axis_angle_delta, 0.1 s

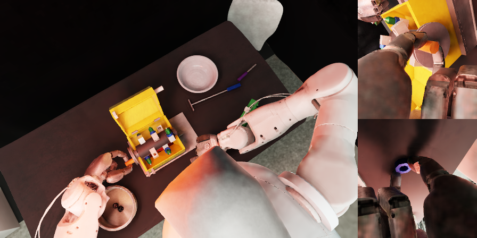R 221 -102 12, -9 15 -98, -77 -64 -3, 19, tips -50 -79 195, -48 -106 196, -28 -77 96, -8 -81 89, 10 -88 81. L 370 128 132, -30 -57 -76, 93 0 -37, 15, tips -49 81 192, -48 104 192, -29 79 95, -10 81 92, 9 87 81. Camera 188 45 1038, 22 -17 -96, -61 -79 0

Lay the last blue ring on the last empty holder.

right position: 0.0 0.0 0.2; gripper: 0.0
left rotation: -0.81 0.58 0.00 0.1; gripper: 0.0; thumb: 0.0 -0.1 0.0
